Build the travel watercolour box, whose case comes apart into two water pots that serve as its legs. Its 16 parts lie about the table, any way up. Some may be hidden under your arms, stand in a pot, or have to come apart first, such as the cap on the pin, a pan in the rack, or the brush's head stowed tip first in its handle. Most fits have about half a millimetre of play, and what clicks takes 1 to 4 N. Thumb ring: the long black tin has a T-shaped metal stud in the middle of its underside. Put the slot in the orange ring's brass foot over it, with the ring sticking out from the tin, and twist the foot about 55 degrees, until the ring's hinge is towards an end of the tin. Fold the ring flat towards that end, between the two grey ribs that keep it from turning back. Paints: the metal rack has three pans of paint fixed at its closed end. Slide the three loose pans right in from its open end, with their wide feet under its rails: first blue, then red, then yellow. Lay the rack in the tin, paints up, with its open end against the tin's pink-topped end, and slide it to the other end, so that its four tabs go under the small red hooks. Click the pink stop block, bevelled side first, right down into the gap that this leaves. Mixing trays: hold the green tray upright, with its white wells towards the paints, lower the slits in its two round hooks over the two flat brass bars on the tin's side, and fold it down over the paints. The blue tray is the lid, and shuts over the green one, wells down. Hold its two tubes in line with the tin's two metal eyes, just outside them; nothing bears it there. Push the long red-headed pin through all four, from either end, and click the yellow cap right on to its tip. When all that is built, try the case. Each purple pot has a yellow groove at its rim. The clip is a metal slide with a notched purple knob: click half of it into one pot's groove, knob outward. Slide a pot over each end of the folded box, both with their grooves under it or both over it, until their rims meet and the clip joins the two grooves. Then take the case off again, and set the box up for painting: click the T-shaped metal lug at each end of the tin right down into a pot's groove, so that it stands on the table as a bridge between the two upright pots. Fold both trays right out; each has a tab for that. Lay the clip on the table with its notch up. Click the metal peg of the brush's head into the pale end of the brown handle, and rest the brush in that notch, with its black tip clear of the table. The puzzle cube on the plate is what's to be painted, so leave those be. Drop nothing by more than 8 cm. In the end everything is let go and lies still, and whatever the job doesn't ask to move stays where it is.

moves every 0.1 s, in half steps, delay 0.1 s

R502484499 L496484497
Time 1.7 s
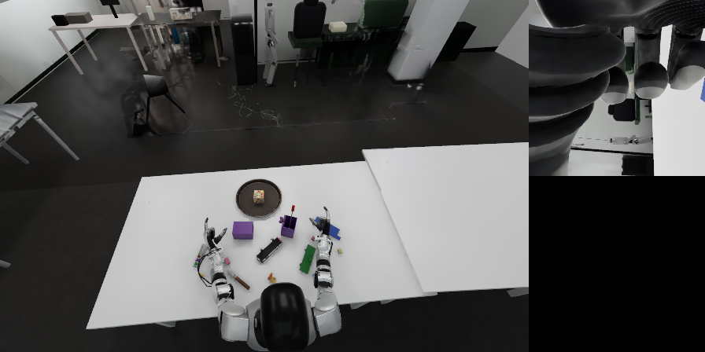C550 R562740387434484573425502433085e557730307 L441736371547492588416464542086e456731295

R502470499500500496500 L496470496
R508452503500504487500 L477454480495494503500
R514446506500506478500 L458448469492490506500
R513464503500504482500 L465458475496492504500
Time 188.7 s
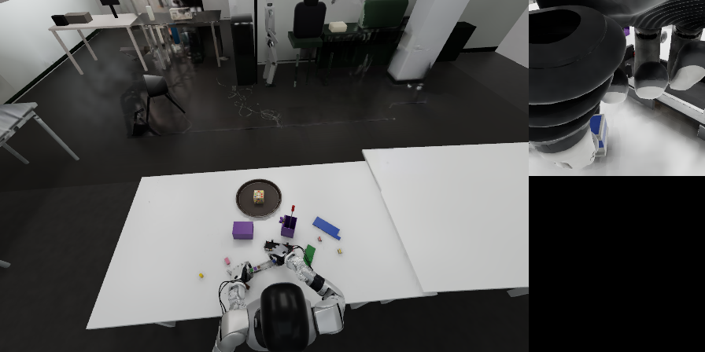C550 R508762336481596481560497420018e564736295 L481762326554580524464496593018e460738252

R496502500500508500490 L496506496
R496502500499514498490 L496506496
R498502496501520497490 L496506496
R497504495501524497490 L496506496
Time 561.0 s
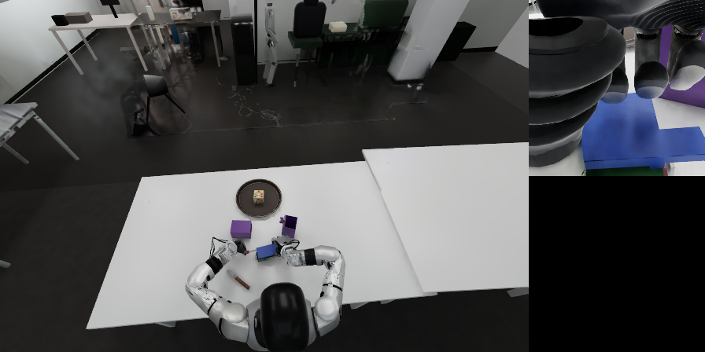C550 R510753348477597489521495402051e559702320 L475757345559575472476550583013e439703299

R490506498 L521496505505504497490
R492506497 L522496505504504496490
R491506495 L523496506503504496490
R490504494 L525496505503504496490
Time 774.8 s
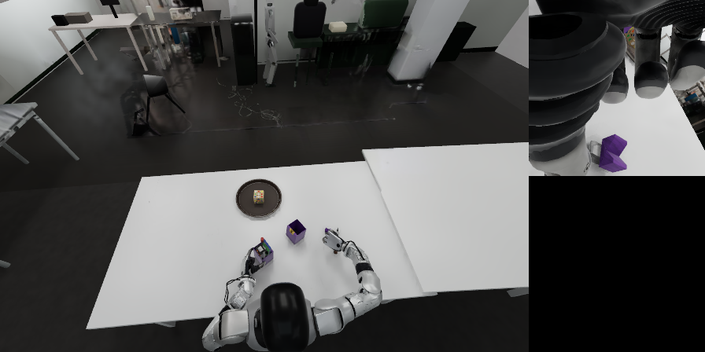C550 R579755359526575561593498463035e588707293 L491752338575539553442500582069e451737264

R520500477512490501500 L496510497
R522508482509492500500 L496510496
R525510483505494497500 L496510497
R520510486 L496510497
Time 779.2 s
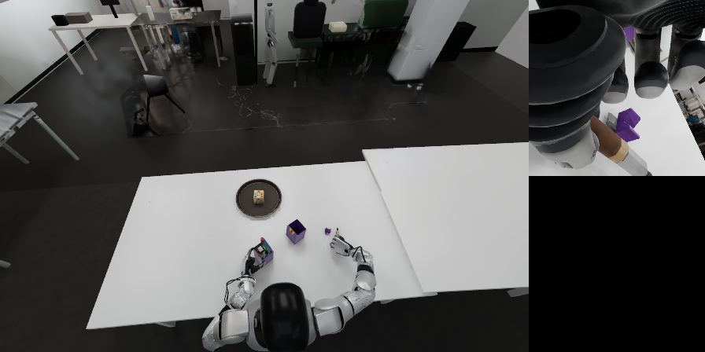C550 R587760358520571568596499472014e585713297 L491752338575539553442500582069e451737264

R499494503 L496510497
R499496503 L496510497
L496510497
L496510496
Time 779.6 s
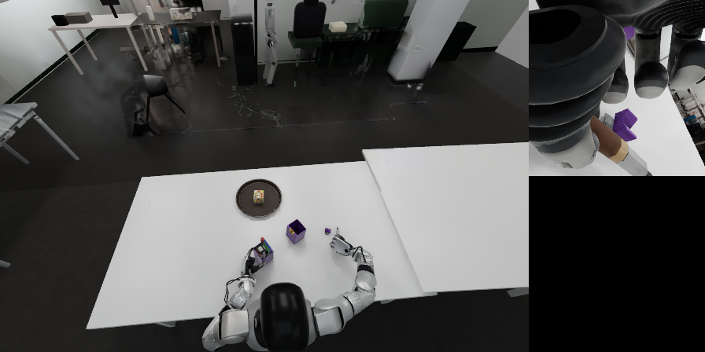C550 R587759359520570568596500472014e585713296 L491752338575539553442500582069e451737264

L496510497
L496510497
L496510496
L496510497
R488490508507502496490 L496510497
R476482514513504496490 L496510497
R459478520519502497490 L496510496
R455480522520500499490 L496510497
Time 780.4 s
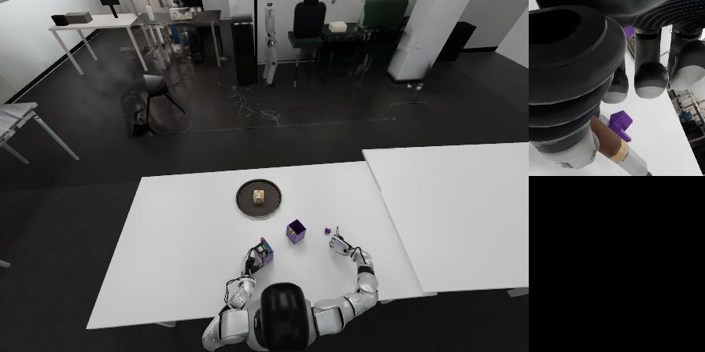C550 R585758360523567570595499469014e586712294 L491752338575539553442500582069e451737264

R461482520517500498490 L496510497
R470484515514502497490 L496510496
R478488511513500498490 L496510497
R483494511511500499490 L496510497
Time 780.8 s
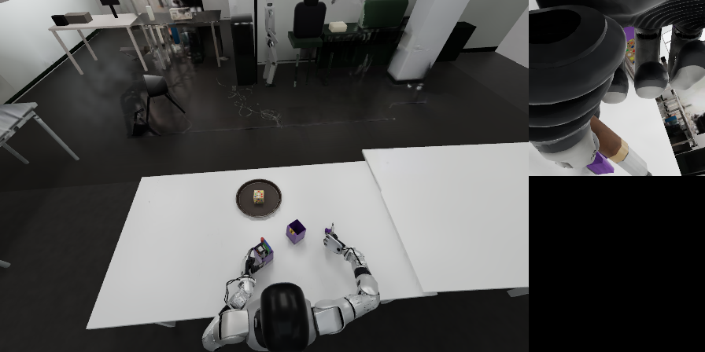C550 R579756362525561576595500469014e587712293 L491752338575539553442500582069e451737264

R486500512508500498490 L496510496
R485506510507500496490 L496510497
R484508508507500496490 L496510497
R484508508507498496490 L496510497
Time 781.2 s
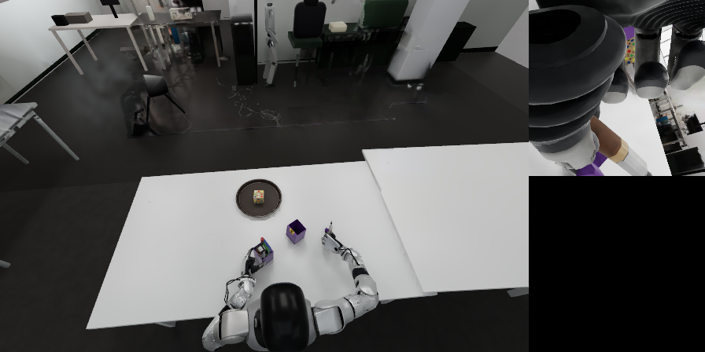C550 R577756364526557578594502467014e586713293 L491752338575539553442500582069e451737264

R487506506 L496510497
R495504503 L496510496
L496510497
L496510497
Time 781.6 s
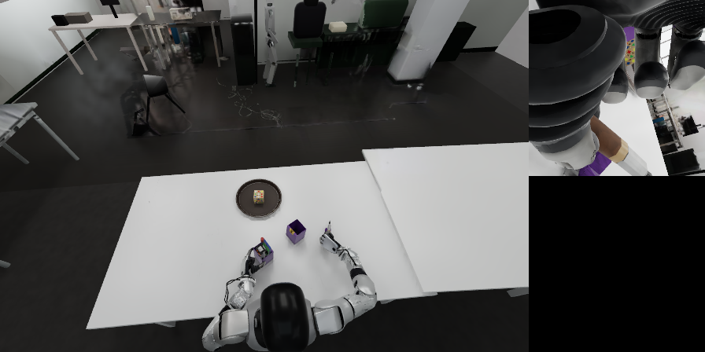C550 R576757364526555579595502468014e586715293 L491752338575539553442500582069e451737264

L496510497
L496510497
L496510496
L496510496
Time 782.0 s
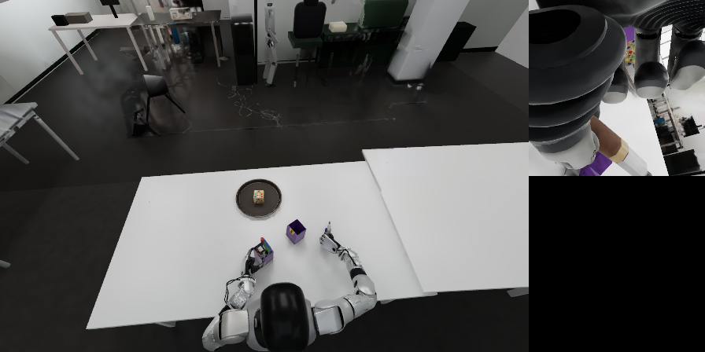C550 R575757364526555579595501468014e586715293 L491752338575539553442500582069e451737264

L496510497
L496510497
L496510497
L496510497
L496510496
L496510497
R500506500 L496510497
R502514499 L496510497
R504516500 L496510497
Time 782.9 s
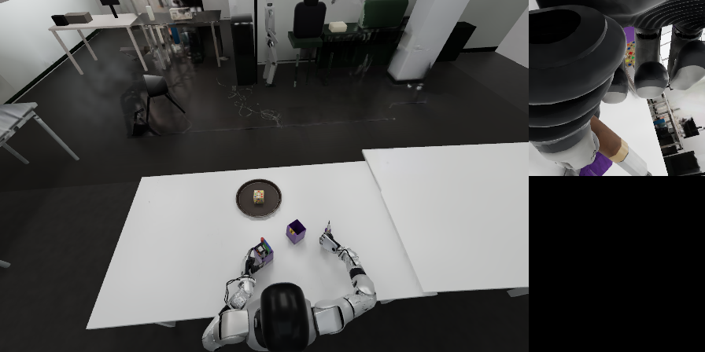C550 R575758365525555580595502469014e585715294 L491752338575539553442500582069e451737264

R506516499502502499490 L496510496
R504514500 L496510497
R504516498 L496510497
R504518498 L496510496
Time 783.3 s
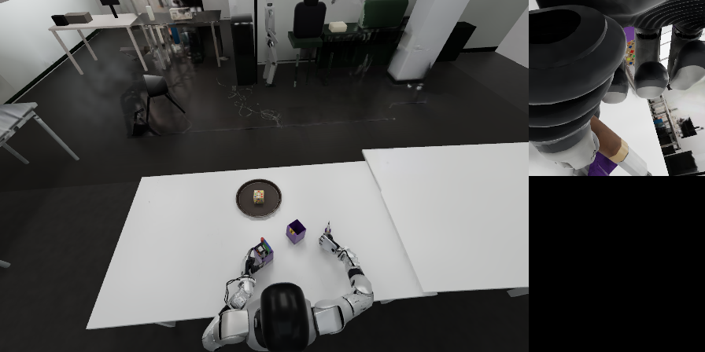C550 R575760365526554580595502468014e584717294 L491752338575539553442500582069e451737264

R504516498 L496510497
R504510498 L496510497
R504504498 L496510497
R501504497499502498518 L496510497
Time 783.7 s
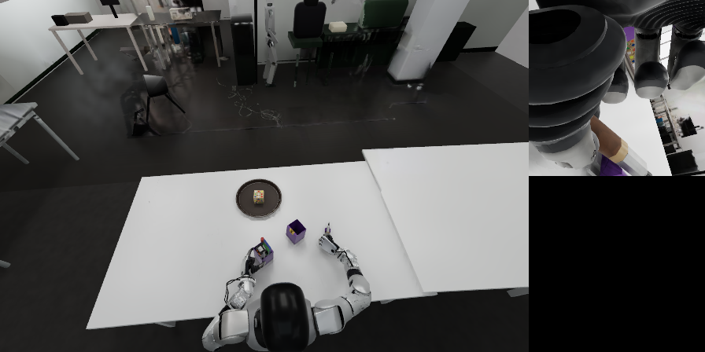C550 R575762365526554580595502468014e583719295 L491752338575539553442500582069e451737264

R501504497499502498518 L496510497
R501504497497500499511 L496510497
R502504495 L496510497
R503504496 L496510497
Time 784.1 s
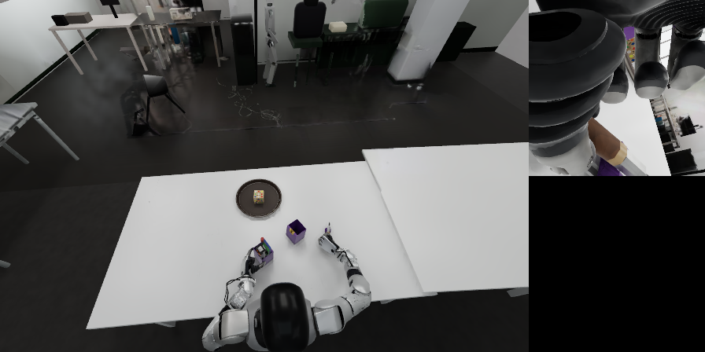C550 R575762365527554580595502468025e583719295 L491752338575539553442500582069e451737264

L496510496
L496510496
L496510497
L496510497
L496510496
L496510497
L496510497
L496510496
L496510496
L496510497
L496510497
L496510496
L496510497
L496510497
L496510497
R497490495 L497502499498500501490
R498478487 L501496502500500500490
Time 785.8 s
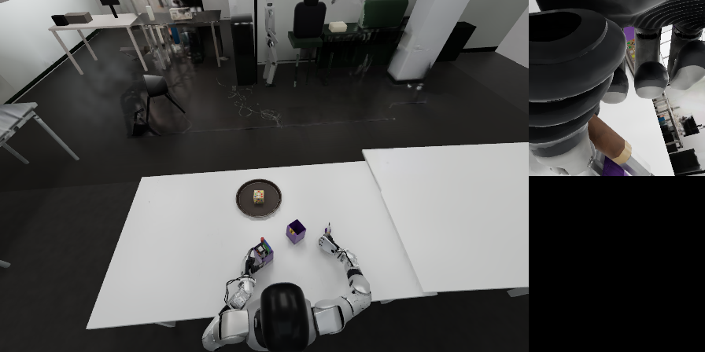C550 R576762365527554580595501468025e583718294 L491752338575539553443500582069e451737264

R494470483 L499496498
R490466485 L495498494500500500490
R470458479492502511500 L492498493
R452452475485504519500 L491498491500502500490
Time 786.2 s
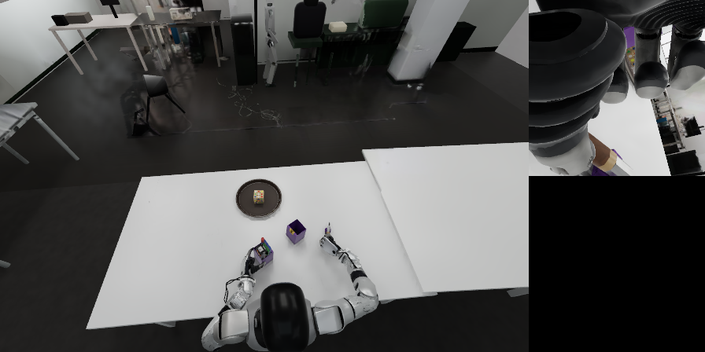C550 R576757362527555579595499468025e587714291 L491752337576540552443500582069e451737264

R448460477484504521500 L494498492
R441464476482504522500 L495498494
R438460475480504523500 L496500496499500498490
R439460472480502523500 L496500496
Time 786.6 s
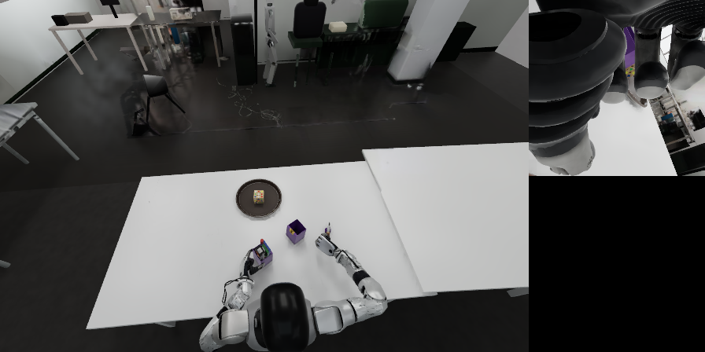C550 R567750357523565572594505465025e590707288 L490752336576540551444499583069e450736263

R435464472477502525540 L495502498
R430462472475504526540 L496504500
R439466477479502521527 L497504499
R437468477478502524513 L497504499
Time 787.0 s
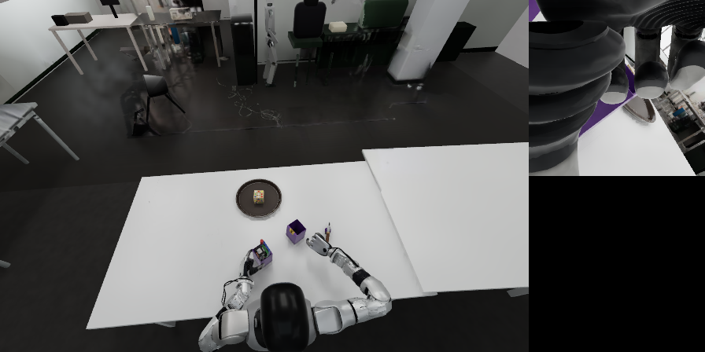C550 R557745353515577562592513462064e591702287 L490752336577540551445499584069e449735262

R433468477475502526506 L497504499
R446474482479502521500 L497506499
R446480480478502522500 L498506501
R441482480473504527500 L498506501
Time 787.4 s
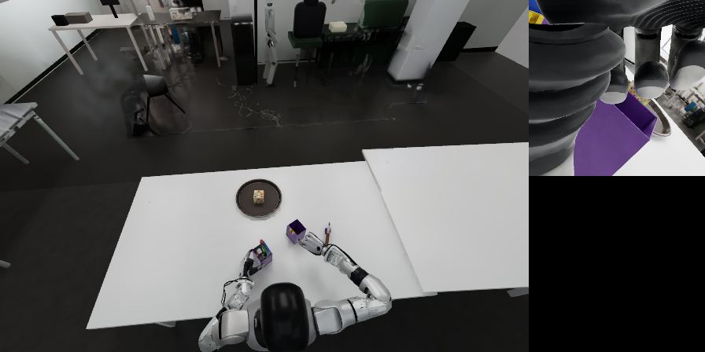C550 R547740349505586551589519459072e591701288 L490752336577539551445499584069e449735262

R434480479469504533500 L497506499
R437484480469504533500 L499506498
R444486481469504531500 L497506499
R450488485469506531500 L497506499
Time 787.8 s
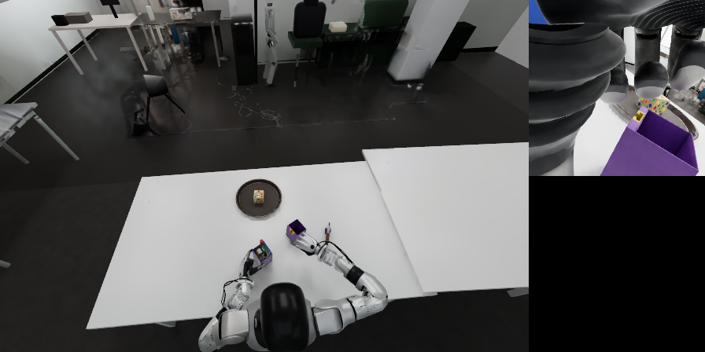C550 R536738346491594534584526452072e589704291 L490752336577539551445499584069e449735262

R456488488467506532500 L497506499
R459490489467506532500 L497506499
R467490492469506531500 L497506499
R470490493469506531500 L497506499
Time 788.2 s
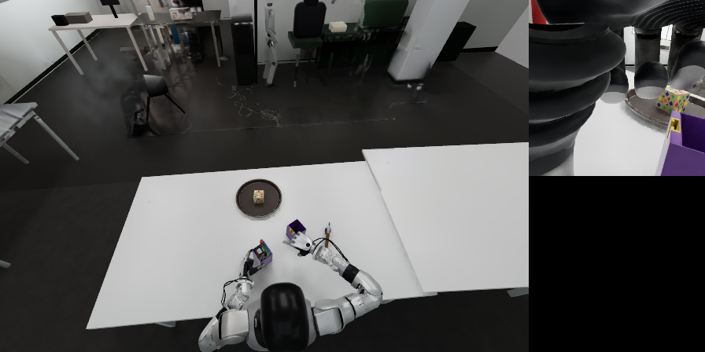C550 R528738343474595515577530444072e588708294 L490752336577539551445499584069e449735262

R471488495469506531500 L497504499
R471488496469508531500 L497506499
R475488499469508531500 L497506499
R478488500467508532500 L497504499
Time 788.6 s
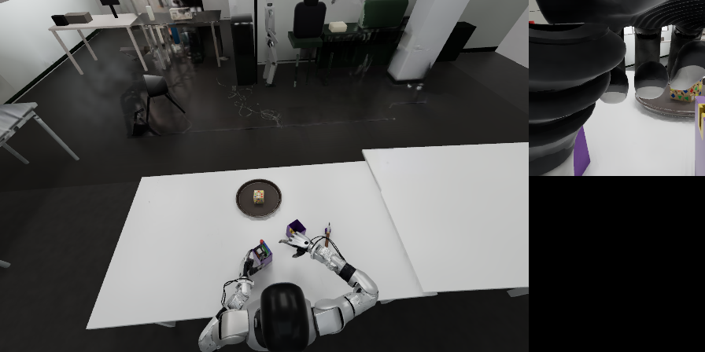C550 R523737342457590498569531435072e586711296 L490752336577539551445499584069e449735262

R478488500466506530500 L497504499
R475486499466506530500 L497504499
R475488499468506529500 L497506499
R476486501469508531500 L497506499
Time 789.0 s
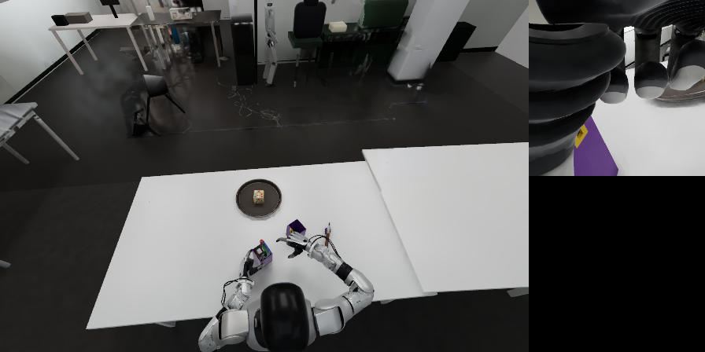C550 R519737341442580482561528426072e584714297 L490752336577539551445499584069e449735262

R477488503467508532500 L497504499
R475490503466508530500 L497506499
R472490503466508530500 L497506499
R472492503466508530500 L497506499
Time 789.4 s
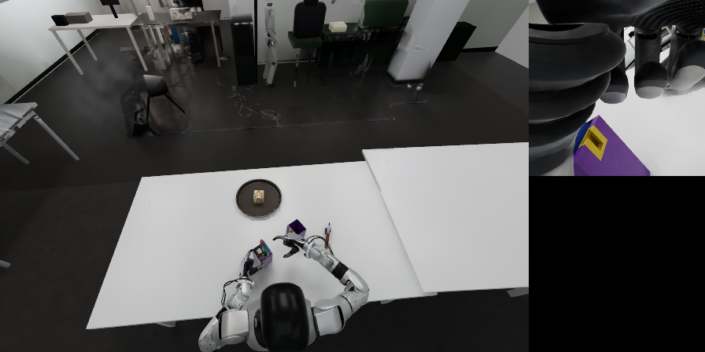C550 R514736342428563471553522418072e581718298 L490752336577539551445499584069e449735262

R470494502467508532500 L497504499
R471494501469506529500 L497506499
R480494501479506521500 L497506499
R484494504484504517500 L497506499
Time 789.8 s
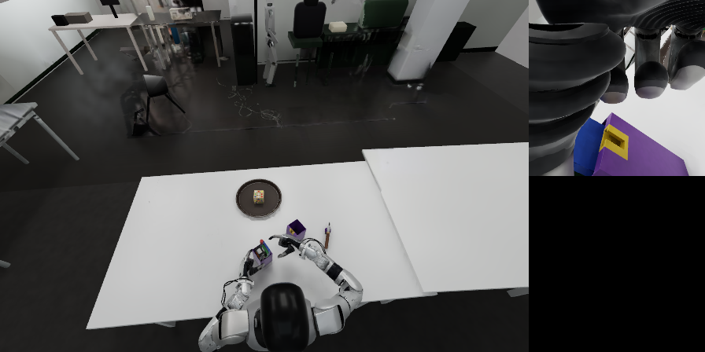C550 R509735342418544464546514413072e577722299 L490752336577539551445499584069e449735262

R483496502487504515500 L497506499
R483496502487504515500 L497504499
R488494499492502511500 L497506499
R490496498493502508500 L497504499
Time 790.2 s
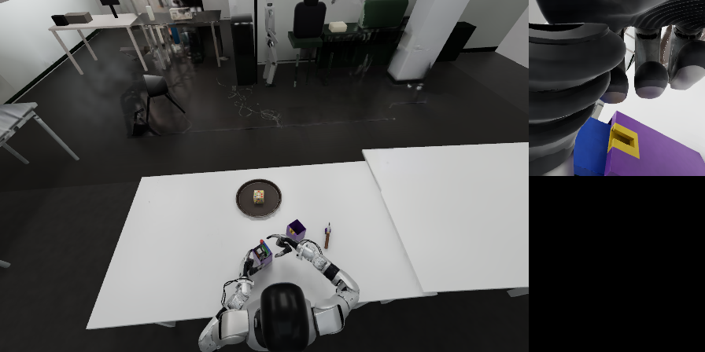C550 R506735342414535463543511410072e575725299 L490752336577539551445499584069e449735262

R488496499494502510500 L497504499
R486498498492502511500e487518495 L497504499
R486498498492502511500 L497506499
R493494499495502507500 L497506499
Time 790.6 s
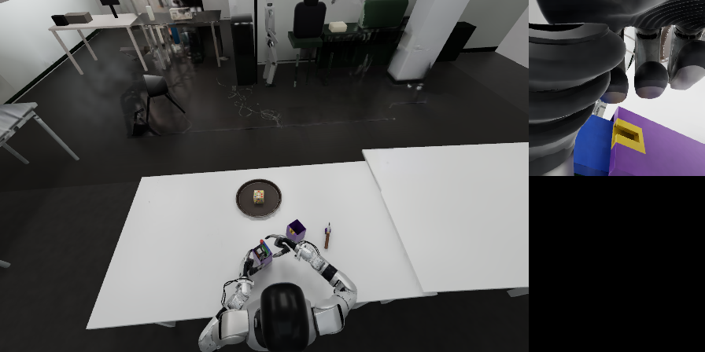C550 R504736342412529463541509409072e574727299 L490752336577539551445499584069e449735262

R497494499 L497506499
R499494498 L497504499
R499492498 L497504499
R497492499 L497506499
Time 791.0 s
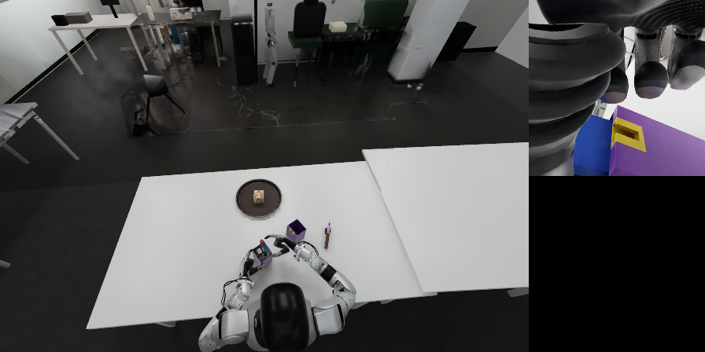C550 R504736342411528463540508409072e573728299 L490752336577539551445499584069e449735262

R496492497 L497506499
R498494496 L497504499
R498496496 L497506499
L497506499
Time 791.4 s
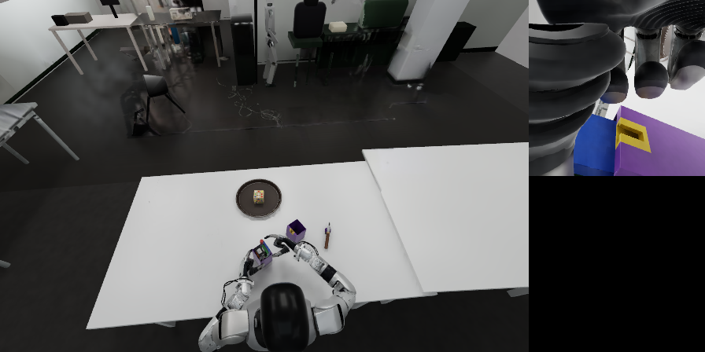C550 R504735342411527463540508409072e573728299 L490752336577539551445499584069e449735262

L497506499
L497506499
L497504499
L497506499
R492500497 L497504499
R486502494 L497504499
R487504495 L497506499
R488508495 L497506499
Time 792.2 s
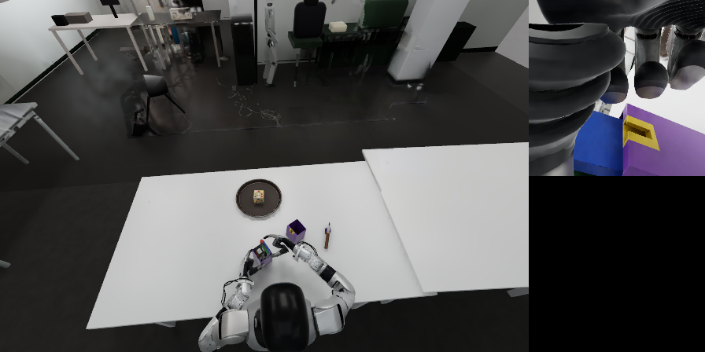C550 R502735342411525463540509409072e572728299 L490752336577539551445499584069e449735262

R487508495 L497504499
R487508495503498496500 L497506499
R486510494 L497506499
R487510495 L497504499
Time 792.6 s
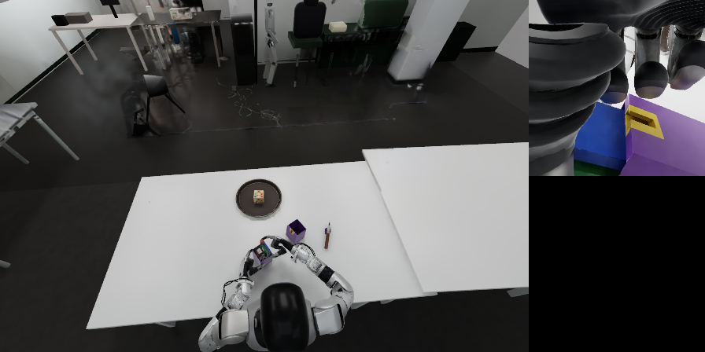C550 R500735341411525462541508409072e571729299 L490752336577539551445499584069e449735262

R489510496 L497504499
R495508498 L497504499
R498506501 L497506499
R498504501501500497460 L497506499
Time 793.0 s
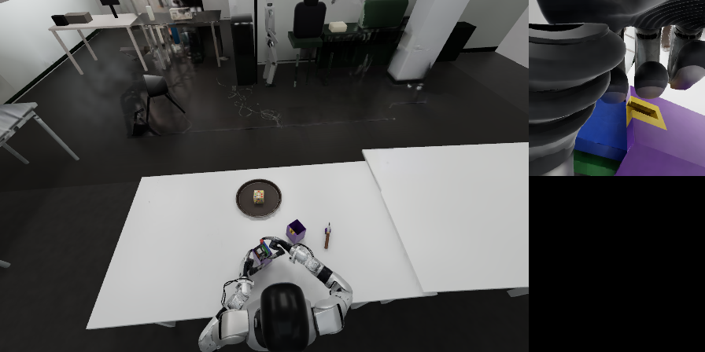C550 R499736340411525462541509409072e570729299 L490752336577539551445499584069e449735262

R498504501501500497460 L497504499
R498506501501500497460 L497506499
R498506501501500497460 L497506499
R498504501501500497460 L499506498
